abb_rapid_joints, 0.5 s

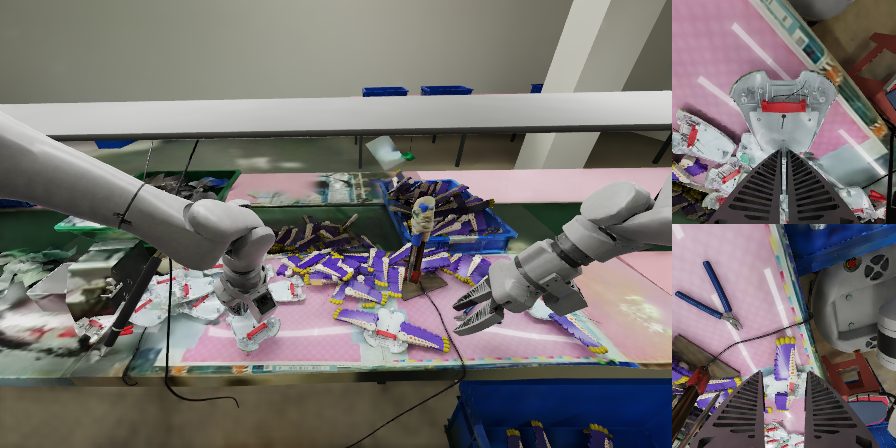R joints 108 -88 -175 -121 -137 32 -43, 424 -243 117, 18 45 -87, -94 34 -1, 57. L joints -66 44 143 -129 10 40 -60, 496 266 77, 31 29 -90, -69 72 0, 6. Base. Camera 41 25 618, 84 0 -54, -1 -100 -2
T_ROB_R: MoveAbsJ [107.8,-88.4,-175.4,-121.3,-137.2,32.2,-43.1], vmax, fine, tool0;
T_ROB_R: g_MoveTo 56.5;
T_ROB_L: MoveAbsJ [-66.3,44.0,143.3,-128.6,9.5,39.6,-60.1], vmax, fine, tool0;
T_ROB_L: g_MoveTo 5.5;
Set_base [0.0,0.0,0.0];

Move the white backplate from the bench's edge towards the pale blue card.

T_ROB_R: g_MoveTo 57.8;
T_ROB_L: MoveAbsJ [-59.6,34.0,134.9,-119.2,5.1,40.7,-61.6], vmax, fine, tool0;
T_ROB_L: g_MoveTo 0.0;
